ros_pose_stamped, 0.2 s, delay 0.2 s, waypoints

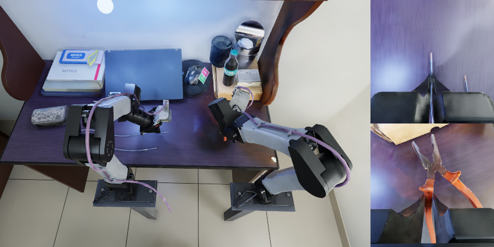R 285 -139 61, 73 -24 -64, -34 -94 -4, 13. L 243 151 29, 3 -68 -73, -100 -7 2, 1. Camera -162 29 858, 47 1 -88, 3 -100 0
right_pose: {position: {x: 0.2854, y: -0.1392, z: 0.0607}, orientation: {x: 0.890, y: -0.163, z: 0.422, w: 0.057}}
right_gripper: {position: 0.0134}
left_pose: {position: {x: 0.2434, y: 0.1512, z: 0.0287}, orientation: {x: 0.682, y: -0.634, z: 0.261, w: 0.255}}
left_gripper: {position: 0.0010}

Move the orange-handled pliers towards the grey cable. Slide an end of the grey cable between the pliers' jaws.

right_pose: {position: {x: 0.2673, y: -0.1220, z: 0.0467}, orientation: {x: 0.915, y: -0.029, z: 0.403, w: 0.017}}
right_gripper: {position: 0.0000}
left_pose: {position: {x: 0.2437, y: 0.1506, z: 0.0282}, orientation: {x: 0.683, y: -0.633, z: 0.263, w: 0.253}}
left_gripper: {position: 0.0000}
